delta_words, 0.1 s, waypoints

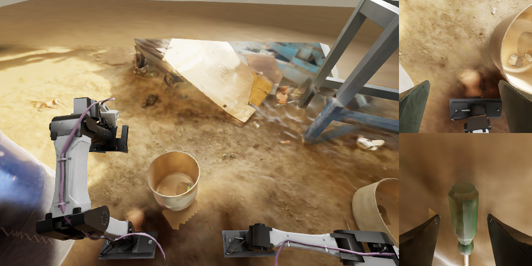R 739 898 -15, 3 96 -29, -97 9 21, 59. L -333 535 378, 0 87 49, 100 0 1, 87. Camera 923, 1 75 66, 100 -2 0

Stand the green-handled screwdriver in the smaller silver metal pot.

R up 6 ccw 1 close 39 L right 0 tipaway 0
